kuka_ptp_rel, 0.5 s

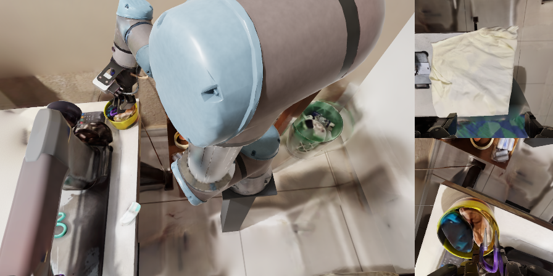R joints 25 -99 137 -128 -65 -89, 364 -489 111, 39 17 -91, -40 91 0, 28. L joints 71 -126 113 -102 -81 -15, 376 337 413, 46 1 -89, 2 100 3, 87. Camera 142 14 765, -4 -49 -87, -99 10 -1

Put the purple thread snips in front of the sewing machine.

R: PTP_REL {A1 -0.12, A2 -0.98, A3 0.40, A4 0.60, A5 -0.02, A6 -0.20}
R: GRIP(0.0)
